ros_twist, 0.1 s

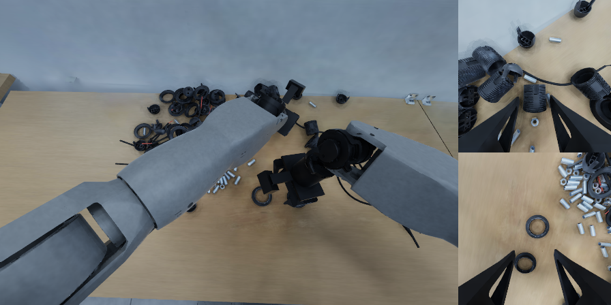R 393 3 60, -11 29 -95, 94 35 0, 67. L 627 -7 23, 47 -34 -82, -57 -82 1, 54. Base. Head 0 62. Camera 247 122 573, 42 4 -91, 8 -100 -1

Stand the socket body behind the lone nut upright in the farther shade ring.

right_twist: {linear: {x: 0.000, y: 0.000, z: 0.000}, angular: {x: 0.00, y: 0.00, z: 0.00}}
right_gripper: {position: 0.069}
left_twist: {linear: {x: 0.004, y: 0.027, z: -0.005}, angular: {x: 0.03, y: 0.00, z: 0.01}}
left_gripper: {position: 0.054}
cmd_vel: {linear: {x: 0.000, y: 0.000}, angular: {z: 0.00}}
head: {pan: 0.00, tilt: 0.00}
